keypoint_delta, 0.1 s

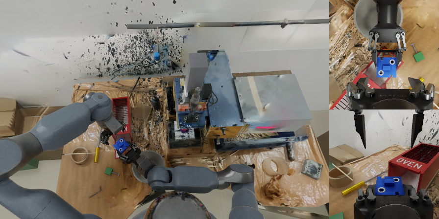R -215 1089 369, -66 41 63, 69 1 72, 60. L -228 1001 378, 2 100 -3, -70 -1 -72, 88. Camera 1187, 0 88 47, 100 -1 0

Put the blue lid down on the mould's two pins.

R500504499529502530471501470 L500500500497500496503500503
